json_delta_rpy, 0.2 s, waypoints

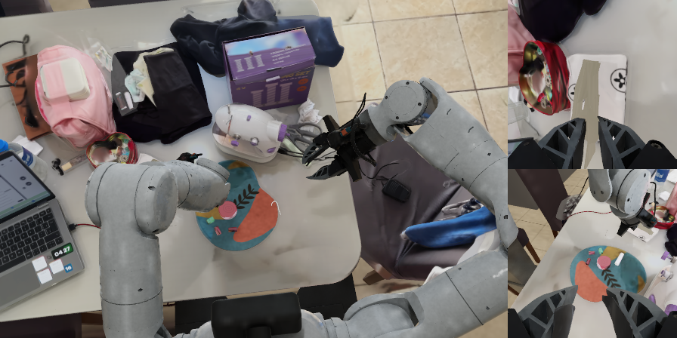R 357 -147 244, -20 73 -65, 96 26 0, 30. L 429 231 54, 34 57 -75, -37 -65 -67, 9. Camera 38 -6 1214, 32 -2 -95, -10 -99 -2

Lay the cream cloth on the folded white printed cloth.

{"right": {"position": {"x": -0.1, "y": 0.3, "z": -0.1}, "rotation": {"roll": 0.0, "pitch": 0.0, "yaw": -0.1}}, "left": {"position": {"x": 0.2, "y": -0.8, "z": -7.7}, "rotation": {"roll": -0.8, "pitch": 0.1, "yaw": 0.0}, "grip": 0.00}}
